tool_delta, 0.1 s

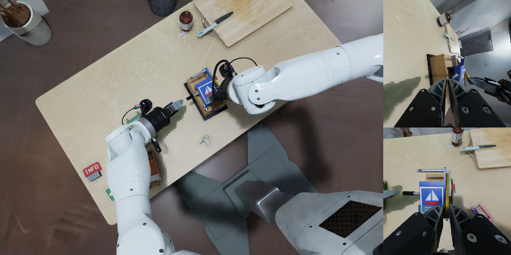R 105 759 260, -19 92 35, 88 0 47, 6. L -38 796 225, 65 41 64, 46 -88 10, 0. Camera 903, 0 99 17, 100 0 0

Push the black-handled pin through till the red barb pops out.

R490501504500505499494 L500499500501499500500
